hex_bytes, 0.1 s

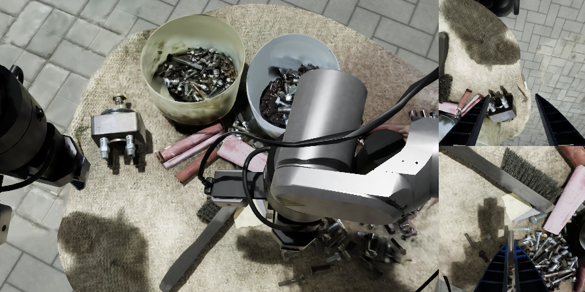R 99 709 157, 0 100 0, 12 0 99, 8. L -217 623 192, 0 100 0, -98 0 21, 69. Camera 767, 0 94 35, 100 0 0

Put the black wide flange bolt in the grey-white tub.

7EF88274B7D8801714FFF800800800800800800505
